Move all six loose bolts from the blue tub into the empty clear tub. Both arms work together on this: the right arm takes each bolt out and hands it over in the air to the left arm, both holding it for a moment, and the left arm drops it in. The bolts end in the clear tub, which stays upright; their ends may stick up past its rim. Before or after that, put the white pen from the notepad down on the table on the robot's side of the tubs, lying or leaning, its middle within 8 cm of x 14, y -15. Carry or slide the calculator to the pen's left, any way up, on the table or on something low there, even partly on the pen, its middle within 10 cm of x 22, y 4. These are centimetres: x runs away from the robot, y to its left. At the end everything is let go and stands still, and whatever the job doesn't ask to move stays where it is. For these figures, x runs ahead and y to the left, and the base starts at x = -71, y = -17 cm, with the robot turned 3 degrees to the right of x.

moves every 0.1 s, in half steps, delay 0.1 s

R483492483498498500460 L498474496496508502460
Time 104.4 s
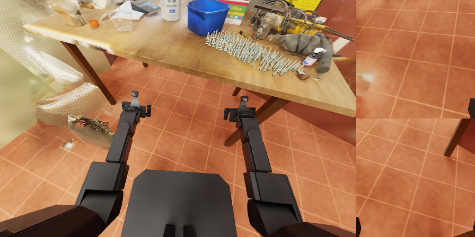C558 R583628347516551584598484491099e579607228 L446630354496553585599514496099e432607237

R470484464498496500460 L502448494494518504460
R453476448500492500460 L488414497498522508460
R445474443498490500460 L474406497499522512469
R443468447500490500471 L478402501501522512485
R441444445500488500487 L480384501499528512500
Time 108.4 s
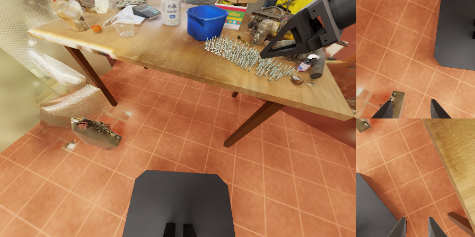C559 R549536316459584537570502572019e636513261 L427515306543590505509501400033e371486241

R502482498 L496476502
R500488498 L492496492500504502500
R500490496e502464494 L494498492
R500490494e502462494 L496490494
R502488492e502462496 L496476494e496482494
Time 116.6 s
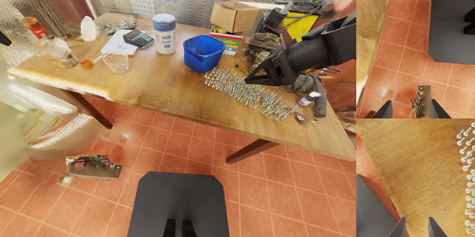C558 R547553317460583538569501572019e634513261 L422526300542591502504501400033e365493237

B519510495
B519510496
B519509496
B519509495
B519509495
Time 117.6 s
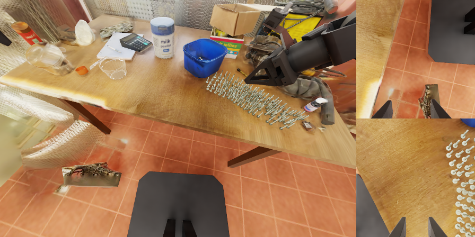C558 R551553318460583538570501572019e638514261 L426526302542591502504501400033e369493240

B519509495
B519509495
B519510495
B519510496
B519510496
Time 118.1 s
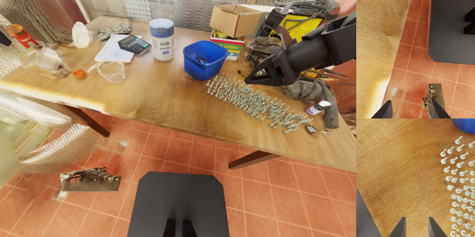C558 R548552321460583538570501572019e635512264 L422524305542591502504501400033e366492243

B519510496
B519510495
B519510495
B519510495
B519509495
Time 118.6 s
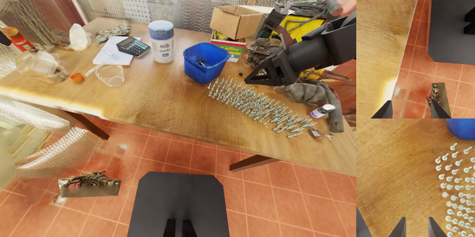C559 R548554316460583538570501571019e636514259 L423526301542591502503501400033e366494239

B519509495
B519509495
B519510495
B519510496
B519510496
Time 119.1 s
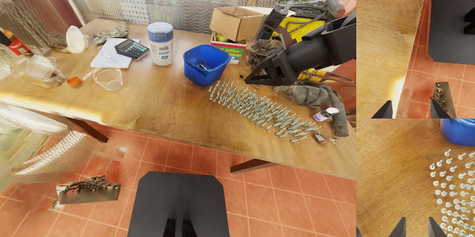C559 R550553316460583538570501571019e638513259 L425525301542591502503501400033e368493239

B519510496
B519510495
B519510495
B519510495
B519509495
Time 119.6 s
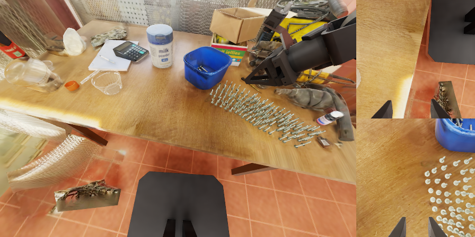C558 R550554318460583538570501572019e637514261 L425526302542591502504501400033e368493239

B519509496
B519509496
B519510496
B519510495
B519510495
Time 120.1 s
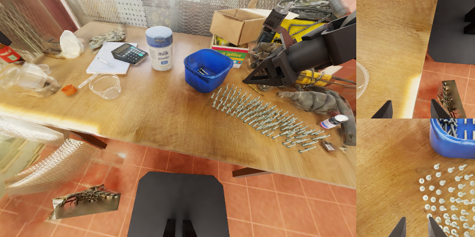C558 R548556319459583538569501572019e636516263 L423528302542591503505501400033e367496239

B519510495
B519510495
B519510495
B519510496
B519510496
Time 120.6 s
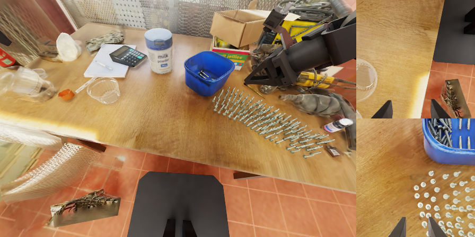C559 R549555317459583538569501572019e637515261 L424527300542591502504501400033e368495237

B519510495
B519509495
B518509495
B518509495
B518510495
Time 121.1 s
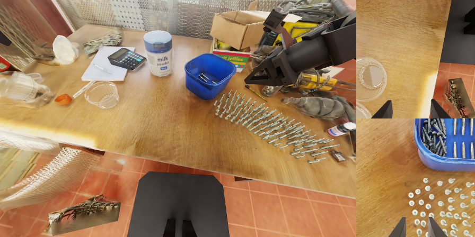C559 R552556316460583539570501571019e638516258 L426528301542591502503501400033e369495239

B519510496
B519510496
B519510495
B519510495
B519510495
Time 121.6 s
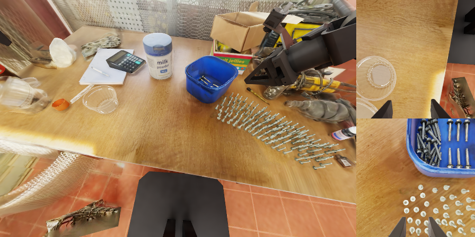C559 R548559314460583539570501571019e635519257 L422531299542591502503501400033e365499237

B519510495
B519510496
B519510496
B519510496
B519509495
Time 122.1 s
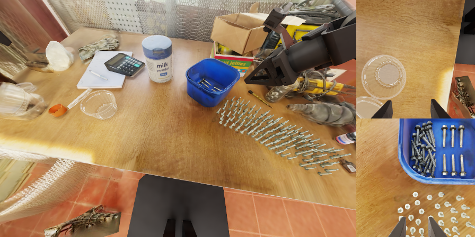C559 R550555316460583539571501570019e636515258 L424527303542591501502501400033e367495242

B519509495
B519509495
B519510495
B519510495
B519510496
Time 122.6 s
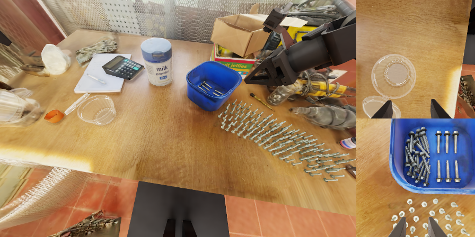C559 R549553316460583539570501571019e636514258 L424526301542591502503501400033e367493239

B519510496
B518510495
B518510495
B518510495
B519510495
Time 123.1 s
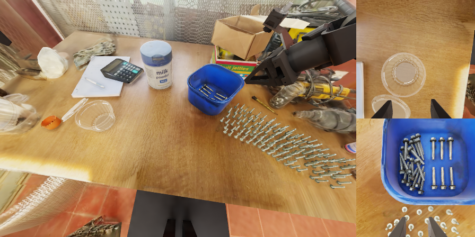C558 R549556317460583538570501571019e636516260 L424528302542591502503501400033e367496240

B519510496
B519510496
B519510495
B519510495
B519510495
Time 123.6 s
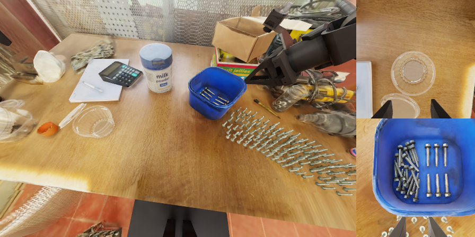C559 R548550321460583538570501571019e635511263 L422523305542591502503501400033e365490243

B519510495
B519509496
B519509496
B519509496
B518510495
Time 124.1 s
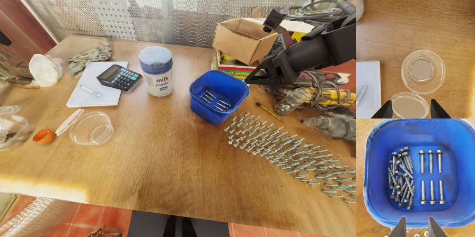C558 R550553319460583538570501571019e637513262 L425525304542591502503501400033e368492242

B518510495
B518510495
B519510495
B519510495
B519510495
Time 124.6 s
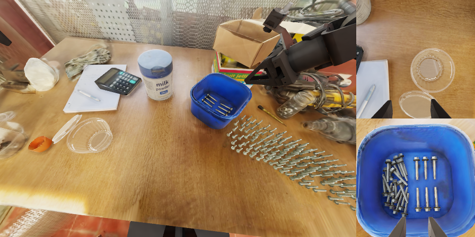C559 R550554318460583538569501572019e637514261 L424526301542591502504501400033e368494238

B514508497
B510506498
B505504499
hold
hold
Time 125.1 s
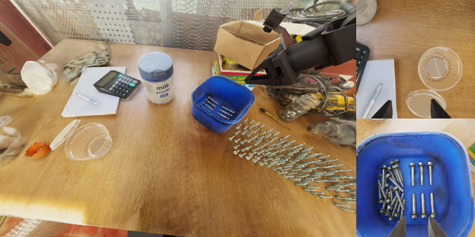C559 R550554313460583539570501571019e637514256 L425526298542591502503501400033e368494236

hold
R500506498494500492500
R498514494487500487500
R490518495483498481500
R490516495480496475500
R492514501480496473500
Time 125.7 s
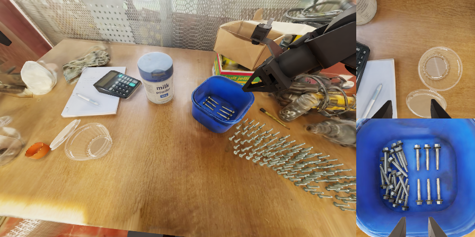C559 R550560309472593524569502572019e633513263 L425526298542591502503501400033e368494236

R494514502480498473500
R496518502480500473500
R494518504480498473500e451446555
R495536510483500477500e451450553
R501550518487500477500
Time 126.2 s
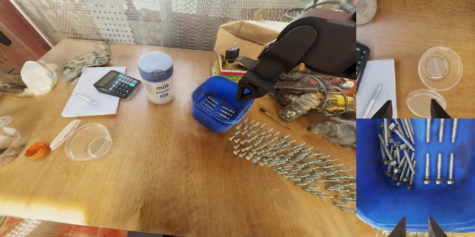C559 R549567306492600505567502574019e625510275 L425526298542591502503501400033e368494236

R503544514489502485500
R501546514492502493500
R501546516e475486522
R503550514496502496500e473480524
R509532511497500490500
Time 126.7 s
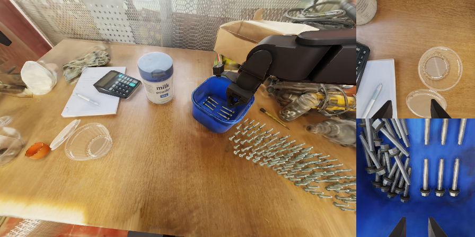C559 R548581308500600497568502574019e618508282 L425526298542591502503501400033e368494236

R499504520
R501506518
R501510516e485478511
R501512512e481476513
R505504512500500496500
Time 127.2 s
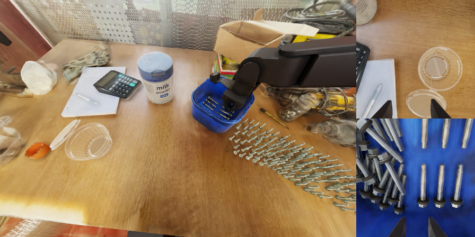C559 R549587309502600497567501574019e615507285 L425526298542591502503501400033e368494236

R501498518
R501502518
R499506512500502498500
R499504508e487488509
R500502506e488488507
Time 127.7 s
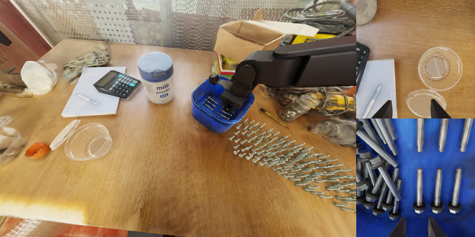C559 R549589311502600496568501574019e613506287 L425526298542591502503501400033e368494236

R502496506
R501486512
R501486512
R501486512
R501488510
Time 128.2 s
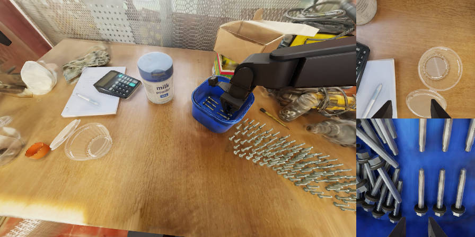C559 R549590311503600496568501573019e612506287 L425526298542591502503501400033e368494236

R498494504
hold
hold
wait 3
R502510502
R502524502
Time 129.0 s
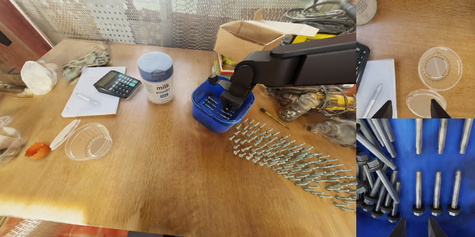C559 R549589312503600496568501573019e611506288 L425526298542591502503501400033e368494236

R504538500500502498500
R502544494
R501540488
R501532490e504534502
R500528496e506534500
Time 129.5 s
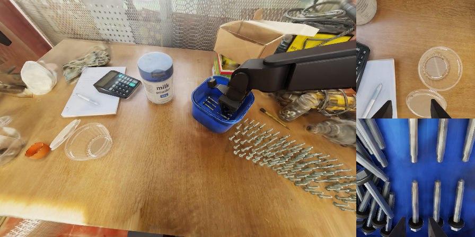C559 R549595313504600497568499573019e610508289 L425526298542591502503501400033e368494236

R497528490
R500518496
R500514498
R500520496
R500520494
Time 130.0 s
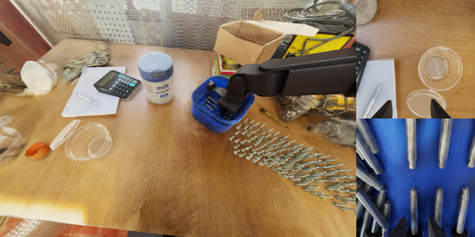C559 R549599313504600497569499573019e610512289 L425526298542591502503501400033e368494236

R499518492
R498518494
R498516492
R498514492e506520498
R499510492e506518498
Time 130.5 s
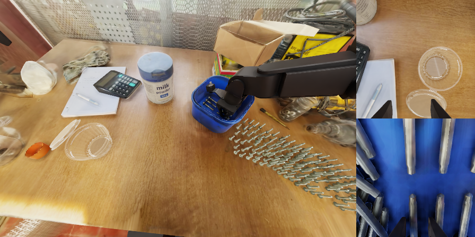C559 R550601313504600497569499573019e610513289 L425526298542591502503501400033e368494236

R498510492
R500506496
R500506496
R500504496
R500502496
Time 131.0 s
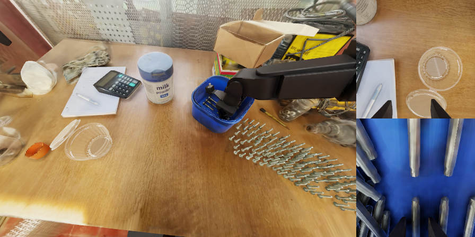C559 R549602312504600497568500573019e611515289 L425526298542591502503501400033e368494236

R502502496
R502502496
R502502496
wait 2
R500498498
R500498498500500500481 L514506501498502494500
